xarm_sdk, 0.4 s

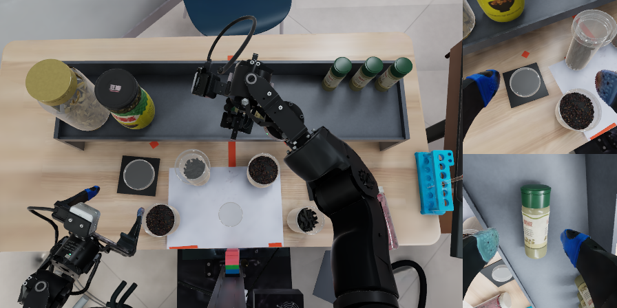R 400 -28 194, 22 4 -97, 94 -29 20, 62. L 200 223 204, 78 -39 -50, -45 -89 -1, 94. Camera 153 -7 848, 20 0 -98, -3 -100 -1
right.set_servo_cartesian([400.3, -27.8, 194.4, 168.4, -5.9, 74.2])
right.set_gripper_position(554)
left.set_servo_cartesian([199.7, 222.9, 203.6, -179.4, -60.0, -27.2])
left.set_gripper_position(843)

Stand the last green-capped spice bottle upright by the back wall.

right.set_servo_cartesian([400.8, -31.6, 193.5, 168.2, -5.6, 73.6])
right.set_gripper_position(557)
left.set_servo_cartesian([199.7, 222.9, 203.6, -179.5, -60.1, -27.1])
left.set_gripper_position(850)
